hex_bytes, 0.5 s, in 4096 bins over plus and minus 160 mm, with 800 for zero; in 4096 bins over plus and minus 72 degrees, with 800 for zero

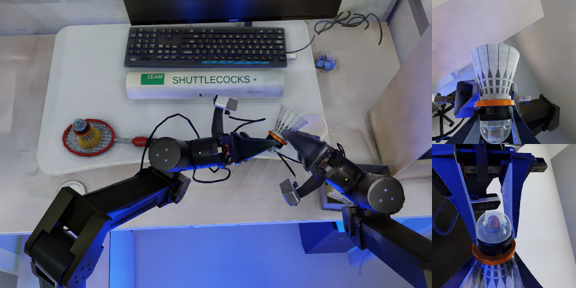R 125 617 318, -81 -31 50, -5 -81 -59, 35. L 96 632 303, 95 -32 0, -28 -86 -43, 32. Camera 909, 0 90 43, 100 1 0

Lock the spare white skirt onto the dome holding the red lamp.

814801802800800800FFF8078007F994780D937FFF
